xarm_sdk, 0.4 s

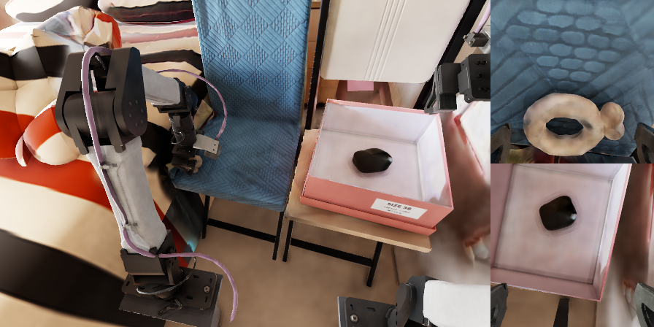R 282 -274 305, 46 0 -89, 1 -100 0, 90. L 353 303 27, 0 9 -100, -100 -9 -1, 89. Camera -82 -5 559, 63 19 -76, 18 -98 -10
right.set_servo_cartesian([281.9, -274.1, 304.6, 180.0, -27.5, 0.5])
right.set_gripper_position(850)
left.set_servo_cartesian([353.5, 302.5, 27.4, -179.6, 5.3, -84.8])
left.set_gripper_position(841)

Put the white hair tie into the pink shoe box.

right.set_servo_cartesian([281.8, -274.0, 304.6, 180.0, -27.5, 0.5])
left.set_servo_cartesian([353.6, 302.6, 15.8, -180.6, 5.2, -84.2])
left.set_gripper_position(850)
